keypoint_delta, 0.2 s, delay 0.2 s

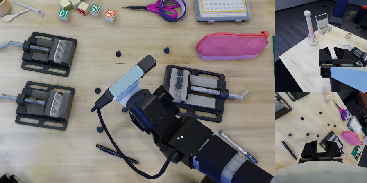R 79 739 243, -11 76 64, 72 -38 58, 37. L -431 652 193, -61 34 72, 76 -1 65, 33. Camera 859, 7 94 34, 100 -7 0

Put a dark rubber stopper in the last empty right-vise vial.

R460492495513527450481520484 L500500500496499497503499503
